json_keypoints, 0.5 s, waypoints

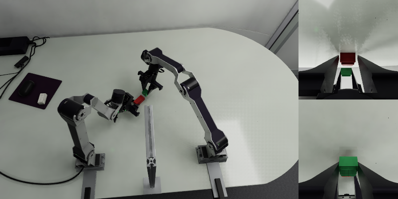R 364 4 44, -31 30 -90, -72 -70 1, 31. L 309 68 15, 52 -53 -67, 71 70 0, 41. Camera -199 5 913, 51 -2 -86, -6 -100 -2
{"right": {"points": [401.4, -32.7, 152.3, 382.3, 21.2, 43.8, 346.0, -14.1, 44.5]}, "left": {"points": [246.7, 131.6, 95.3, 331.0, 89.3, 15.2, 287.7, 46.9, 14.9]}}

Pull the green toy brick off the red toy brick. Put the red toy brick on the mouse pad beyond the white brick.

{"right": {"points": [408.3, -35.9, 125.0, 380.1, 7.4, 16.3, 365.9, -6.6, 16.2]}, "left": {"points": [269.2, 111.6, 95.5, 353.2, 68.0, 15.9, 310.2, 26.4, 15.8]}}
